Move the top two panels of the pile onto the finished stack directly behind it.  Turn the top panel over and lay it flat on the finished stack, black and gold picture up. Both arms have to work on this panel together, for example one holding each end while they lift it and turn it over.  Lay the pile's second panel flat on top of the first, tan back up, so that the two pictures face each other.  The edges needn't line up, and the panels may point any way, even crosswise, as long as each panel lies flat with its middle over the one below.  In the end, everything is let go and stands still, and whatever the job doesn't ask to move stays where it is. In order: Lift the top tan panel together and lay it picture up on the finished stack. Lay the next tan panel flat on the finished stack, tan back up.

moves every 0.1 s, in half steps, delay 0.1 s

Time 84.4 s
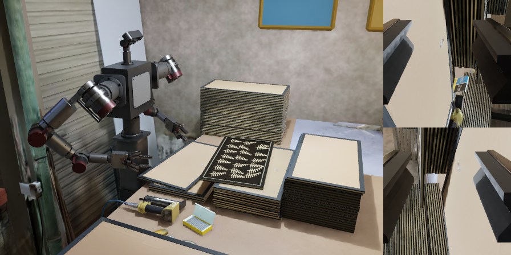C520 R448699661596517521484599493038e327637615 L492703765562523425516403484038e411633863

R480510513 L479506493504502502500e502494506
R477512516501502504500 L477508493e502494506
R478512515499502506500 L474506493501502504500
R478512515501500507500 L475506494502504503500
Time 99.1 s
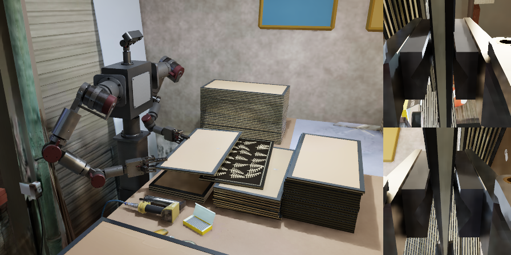C520 R470695655593495536506600499012e344656600 L497693726570495428494400501011e435665845

R517496492498500501490 L517498492
R521496488 L521500488
R524496486 L527496486
R527496486 L527496486
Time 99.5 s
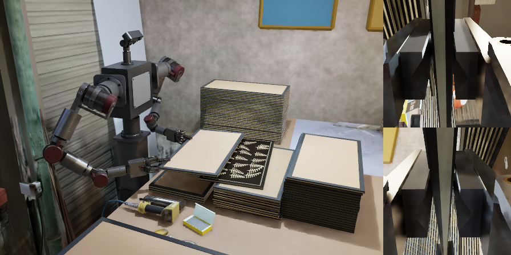C520 R473694653593496536505600499012e346657599 L501693724570496428495400501011e437666843

R526496487 L526498487e522512493
R526498487 L526498487500498500490e524512491
R527498486500498500490 L526498487
R527498486 L526498487
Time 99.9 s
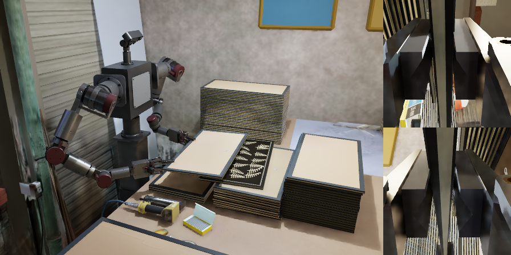C520 R479694650593496536504600499012e350658596 L506694721570496429495400501011e440668842

R526496487 L526498487
R524498489 L521498488498498501490
R524498489500498500490 L521498488
R526498487 L524498489
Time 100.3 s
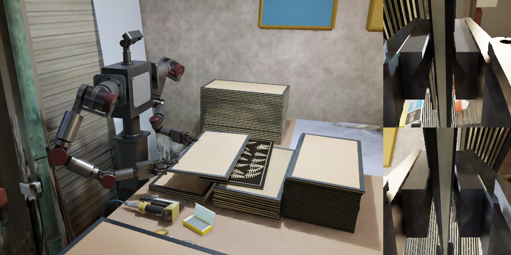C520 R484695647593496536504600499012e353660594 L510694719570496429496400501011e443669839

R526498487 L526498487
R526498487 L526500487500498500490
R523498490500498500490 L521500491e524508491
R523498490 L521498491e525508493
